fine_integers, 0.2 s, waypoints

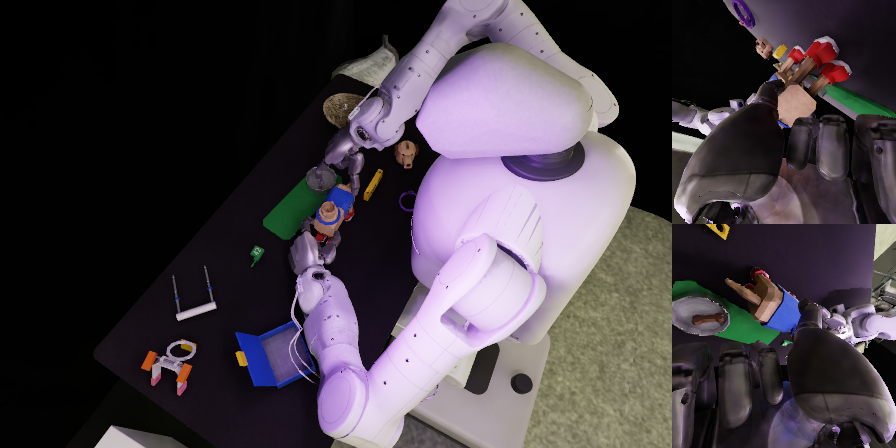R 403 -37 130, -21 17 -96, -98 -4 21, 87, tips -63 -44 200, -62 -150 200, -26 -77 96, -5 -81 91, 14 -87 80. L 380 82 73, 7 -87 -49, 100 8 0, 55, tips -48 64 200, -49 131 199, -22 72 103, -2 75 100, 16 82 87. Camera 62 534 1045, 27 -43 -86, -85 -53 0
40318,-3706,13037,22050,-21593,-4211,8742,-6263,-4428,20026,-6153,-15021,20008,-2550,-7666,9609,-519,-8125,9142,1405,-8672,8045,37973,8228,7294,15011,16224,-8748,5517,-4813,6383,19957,-4863,13134,19922,-2187,7181,10294,-201,7515,9997,1604,8236,8745

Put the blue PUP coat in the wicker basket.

39622,-1759,12741,22464,-21086,-4201,8995,-6258,-4442,20029,-6145,-15003,20013,-2555,-7675,9600,-517,-8121,9147,1405,-8672,8045,37964,8210,7316,15013,16217,-8750,3920,-4809,6321,19958,-4848,13099,19919,-2187,7182,10294,-201,7515,9997,1604,8237,8744
